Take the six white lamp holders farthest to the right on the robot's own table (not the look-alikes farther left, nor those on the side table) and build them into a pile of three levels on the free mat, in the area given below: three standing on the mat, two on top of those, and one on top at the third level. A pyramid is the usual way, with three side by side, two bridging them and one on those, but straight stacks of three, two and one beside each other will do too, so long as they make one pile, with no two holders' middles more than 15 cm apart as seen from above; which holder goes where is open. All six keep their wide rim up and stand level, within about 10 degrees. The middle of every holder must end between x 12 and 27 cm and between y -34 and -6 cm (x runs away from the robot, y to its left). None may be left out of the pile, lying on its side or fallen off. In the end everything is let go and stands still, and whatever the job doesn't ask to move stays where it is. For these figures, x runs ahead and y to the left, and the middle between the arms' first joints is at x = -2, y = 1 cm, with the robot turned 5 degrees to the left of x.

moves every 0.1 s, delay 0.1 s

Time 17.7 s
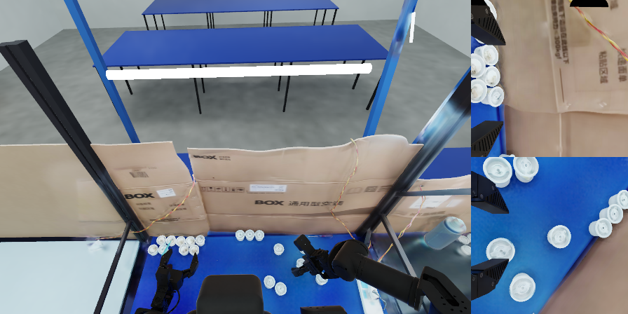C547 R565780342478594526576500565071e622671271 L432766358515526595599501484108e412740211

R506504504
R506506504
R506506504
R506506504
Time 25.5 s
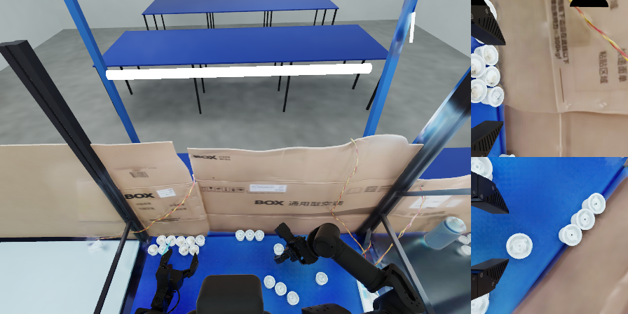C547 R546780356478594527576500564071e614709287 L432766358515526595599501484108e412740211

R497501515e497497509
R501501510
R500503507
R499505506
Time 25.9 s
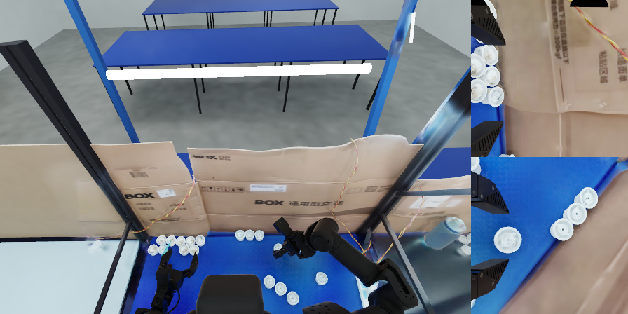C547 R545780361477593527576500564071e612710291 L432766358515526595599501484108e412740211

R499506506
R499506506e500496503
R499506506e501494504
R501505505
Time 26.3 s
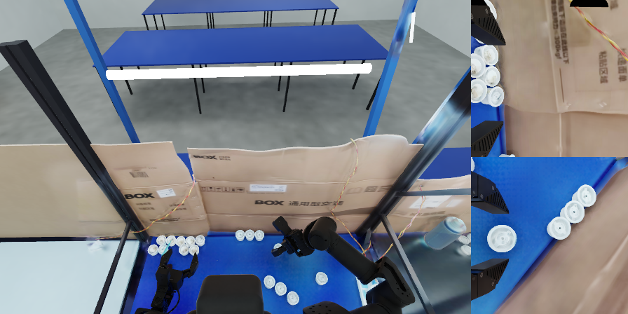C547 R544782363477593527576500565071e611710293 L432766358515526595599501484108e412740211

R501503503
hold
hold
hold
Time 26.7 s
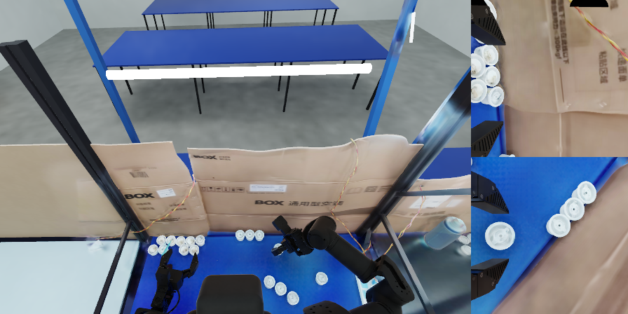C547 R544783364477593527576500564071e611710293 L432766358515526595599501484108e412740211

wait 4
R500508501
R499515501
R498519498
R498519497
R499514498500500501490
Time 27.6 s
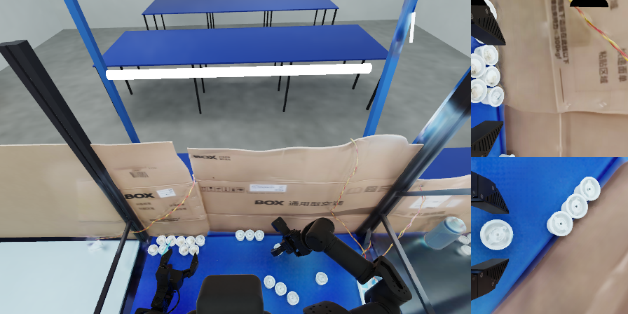C547 R544788365477593528576500565071e611712293 L432766358515526595599501484108e412740211

R499509497500500501490
R501504497500500500474
R501501498499500499479
R501499499500500500481
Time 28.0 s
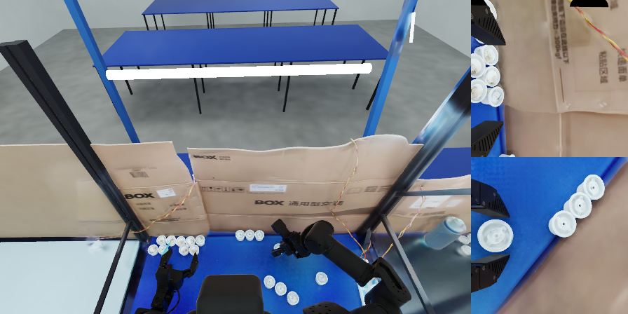C547 R544791364477593527576500565049e611712292 L432766358515526595599501484108e412740211

R499497500500500500490e502494501
R501493499500500500482
R501487501500500500482
R502480502501500500483
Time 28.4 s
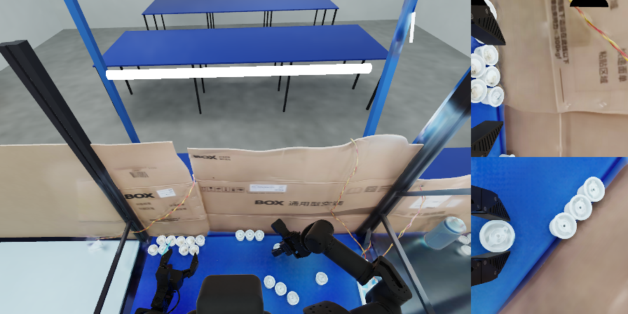C547 R544788364476593527576501565048e611710293 L432766358515526595599501484108e412740211

R501474502
R502482502
R501492503
hold
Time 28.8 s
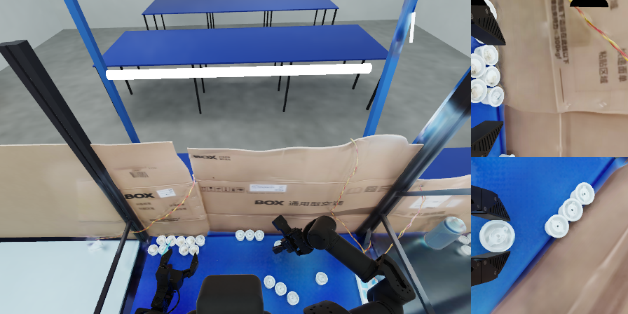C547 R544782365476593527576500565048e612708293 L432766358515526595599501484108e412740211

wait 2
R496496491
R492492482
R488492473
R487494468
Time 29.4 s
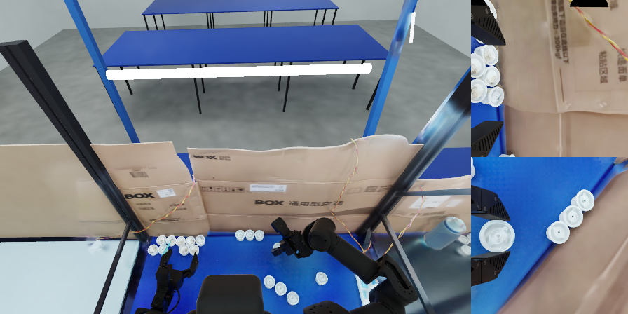C547 R541779359476593528577500564048e613707292 L432766358515526595599501484108e412740211

R487495466
R487496466
R486496465
R485496464
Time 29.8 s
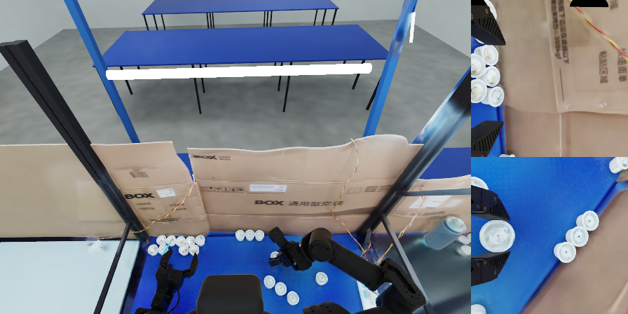C547 R536777346476593528577500564048e615704288 L432766358515526595599501484108e412740211

R491498477
R491500477
R489500471
R485501464
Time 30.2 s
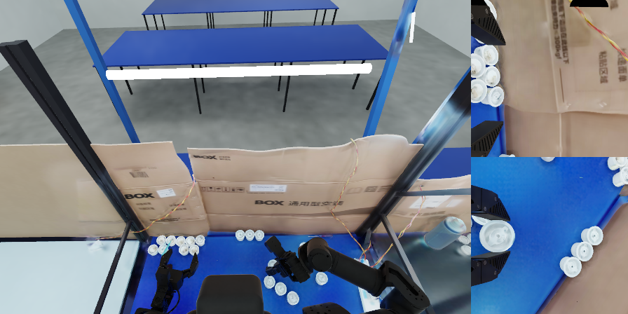C547 R531775336476593529577500564048e617704285 L432766358515526595599501484108e412740211

R489508472
R492516479
R497516488
R498512493
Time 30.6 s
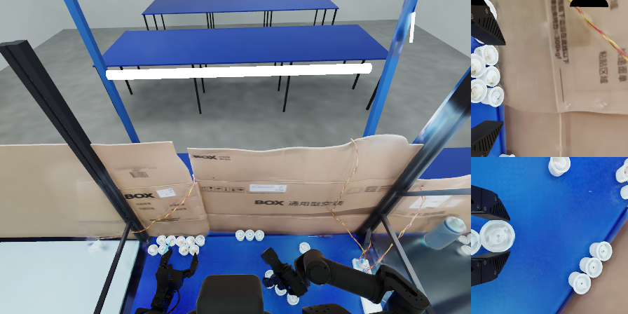C547 R529779328477593528576500565048e617705284 L432766358515526595599501484108e412740211

R499506498499500500524
R499503498499500500524
R500500499500500500521
R500498499500500500509
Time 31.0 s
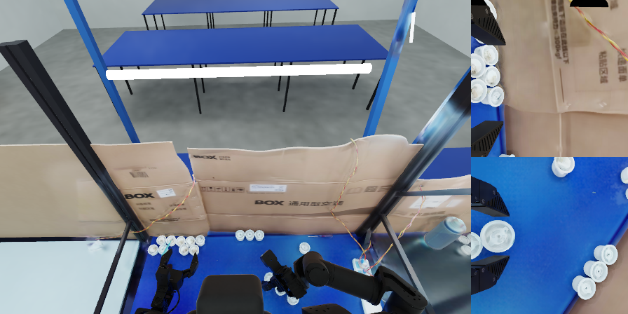C547 R528781327476593528576500565069e617705283 L432766358515526595599501484108e412740211

R503488499
R506478500
R520480504
R532488504e514453477
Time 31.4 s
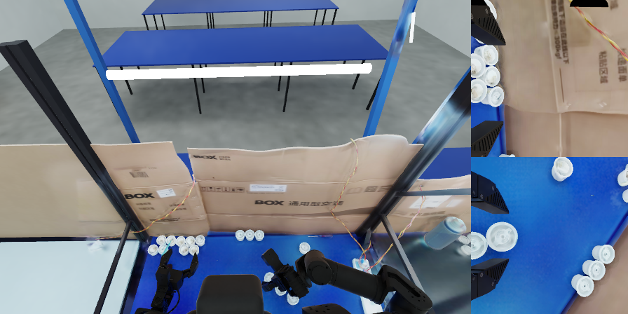C547 R531775327475593527576502565071e619697281 L432766358515526595599501484108e412740211

R539492503
R539498499
R540502499499501498500
R542505498498501498500
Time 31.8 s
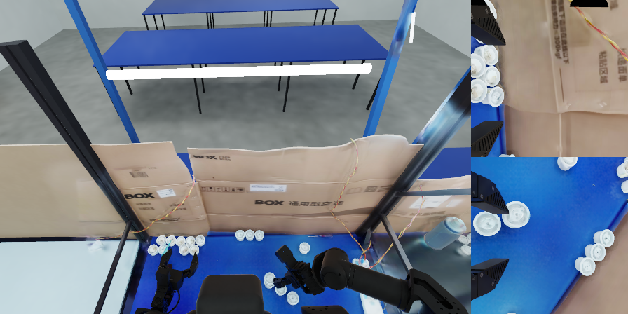C547 R545773328475593528576501565071e622677271 L432766358515526595599501484108e412740211

R527504499
R528503500
R531503500
R542504501
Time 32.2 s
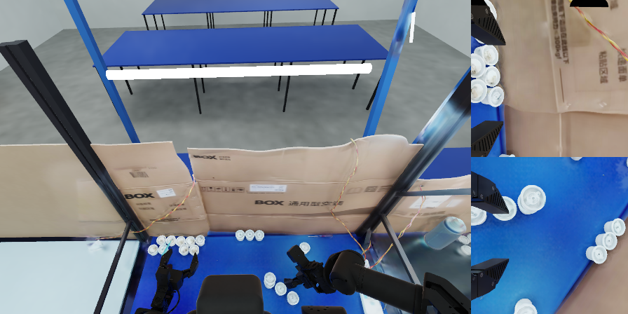C547 R556774329476593527576501566071e621664265 L432766358515526595599501484108e412740211

R528503500
R527503500
R531503500
R541504501500501498500
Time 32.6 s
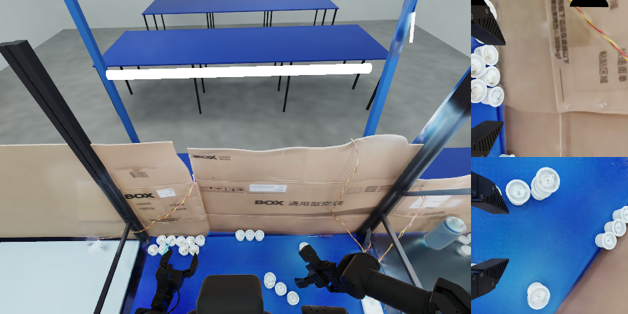C547 R568775329476593527576501565071e619657260 L432766358515526595599501484108e412740211

R527503500
R524504500
R525505500
R529506500
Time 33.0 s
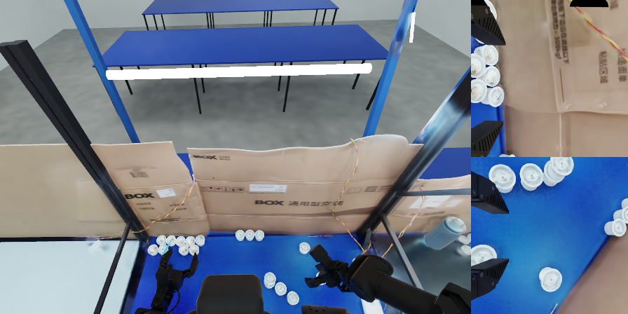C547 R579777330477594527576500565071e617653257 L432766358515526595599501484108e412740211

R522505500e498495502
R518504500e498496503
R512503498
R508505498
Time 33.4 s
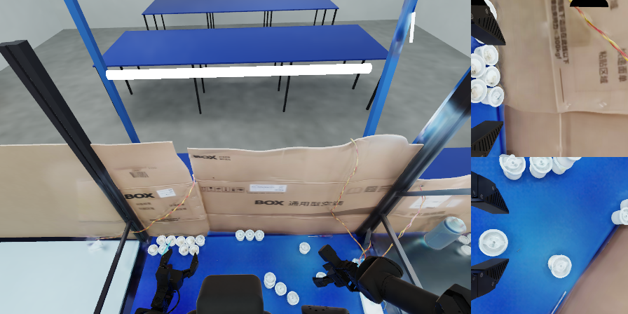C547 R585778330477594527576500565071e617652257 L432766358515526595599501484108e412740211

R505507499
R505509499
R504508499499500500500
R504508498
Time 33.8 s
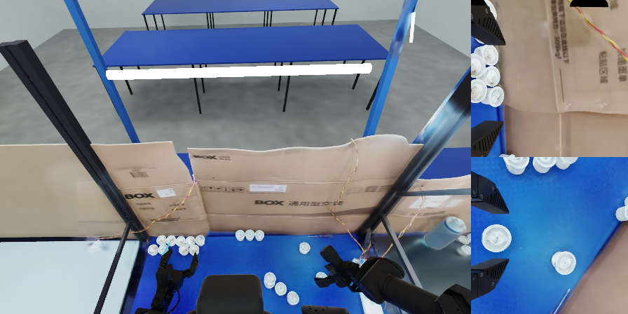C547 R587781331478594527576500565071e617653258 L432766358515526595599501484108e412740211

R504507498
R503506499
R501504499
R500502499
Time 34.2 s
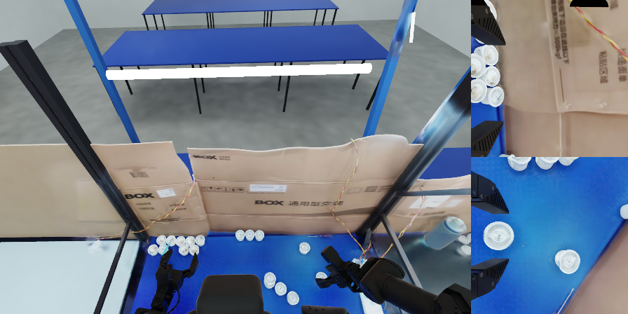C547 R588782330478594527576500565071e618655259 L432766358515526595599501484108e412740211

hold
hold
R501508499
R501516499
R500519499
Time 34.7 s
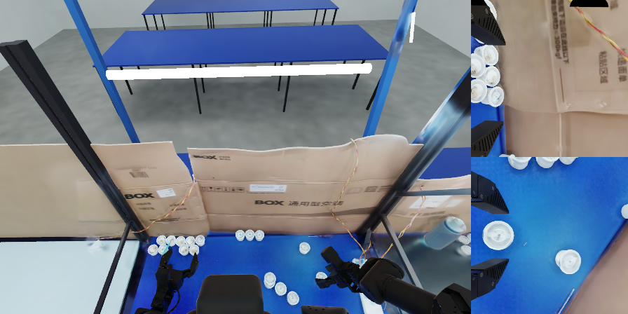C547 R589785331478594527576499565071e618657260 L432766358515526595599501484108e412740211

R499519499
R500513499499500500491
R500508498499500500491
R501503499500500500474
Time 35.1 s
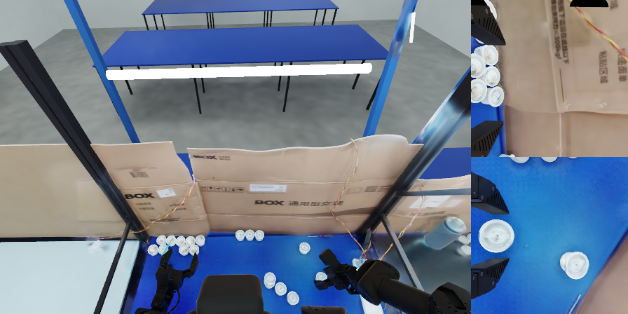C547 R589790330478594526576500565065e620661262 L432766358515526595599501484108e412740211

R500501500500500500478
R501499499500501500481
R501498500500501500490
R500493500500500500482
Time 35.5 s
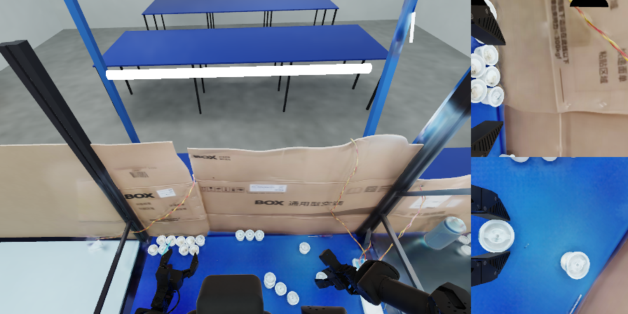C547 R589790330478594526577500564049e620660261 L432766358515526595599501484108e412740211

R499488500500500500482
R500479501500500500482
R500474501
R501483502
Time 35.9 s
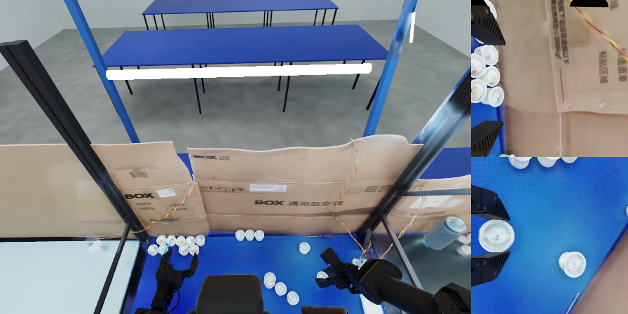C547 R588784330477594525577501564049e618657260 L432766358515526595599501484108e412740211

R501494501
hold
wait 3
R490496499
R481493497
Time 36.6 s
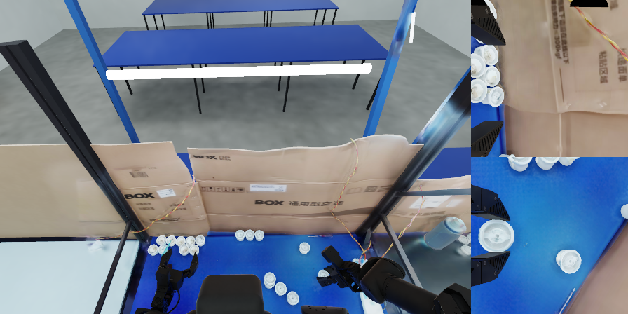C547 R588782330478594526577501564049e617654259 L432766358515526595599501484108e412740211

R471492495
R467492494
R466493494
R465494494
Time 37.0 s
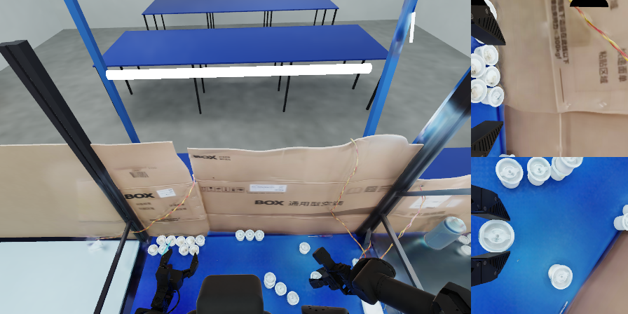C547 R576779327478594526577500564049e617654259 L432766358515526595599501484108e412740211

R463495494
R462495494
R462495494
R461495492
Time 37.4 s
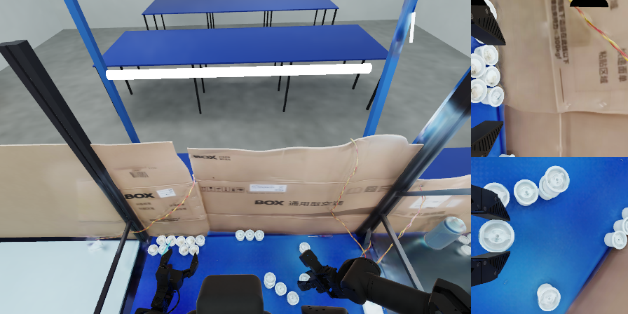C547 R563777324479594526577500564049e619659262 L432766358515526595599501484108e412740211

R461495492
R461497492
R461499493
R463500492
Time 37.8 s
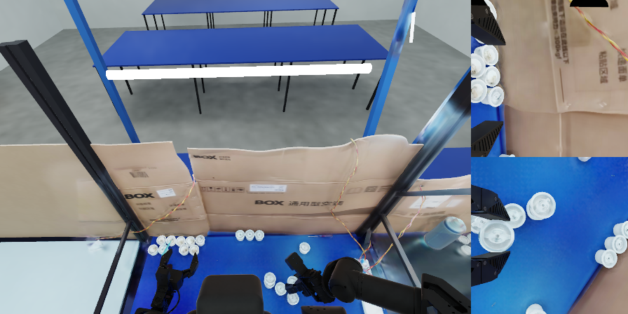C547 R548776321479594526577499564049e621669267 L432766358515526595599501484108e412740211

R472507494
R480514495
R490515497
R496512497
